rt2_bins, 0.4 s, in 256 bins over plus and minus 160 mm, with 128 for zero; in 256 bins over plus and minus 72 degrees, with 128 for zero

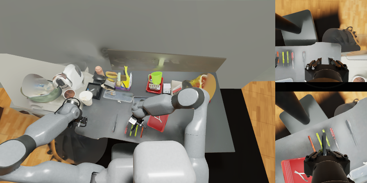R 351 19 98, -5 5 -100, 56 83 1, 13. L 334 369 241, 1 0 -100, 23 97 0, 28. Camera 50 31 1386, 40 -2 -92, -3 -100 1

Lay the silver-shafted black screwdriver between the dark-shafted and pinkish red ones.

0 121 182 103 137 123 152 255 128 128 128 128 128 128 173
